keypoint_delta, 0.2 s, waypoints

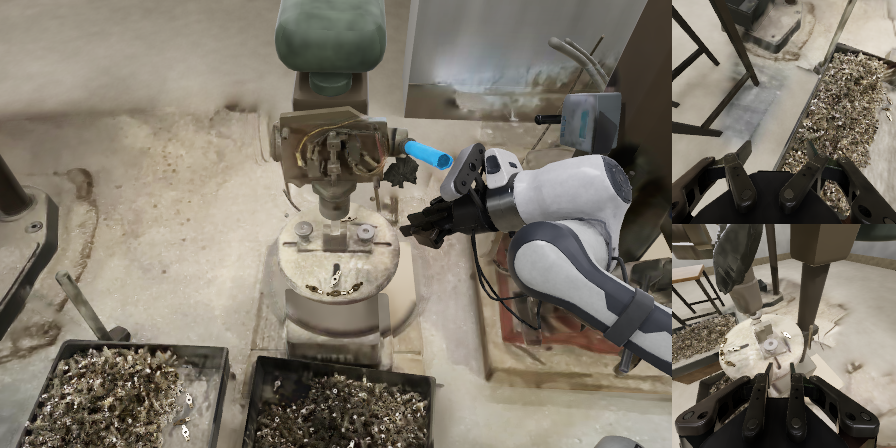R 137 694 591, -67 66 35, 48 2 88, 30. L -628 886 85, -17 89 42, 91 -2 42, 88. Camera 1259, 0 76 65, 100 0 0

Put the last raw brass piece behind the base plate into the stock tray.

R477512559502506488502504498
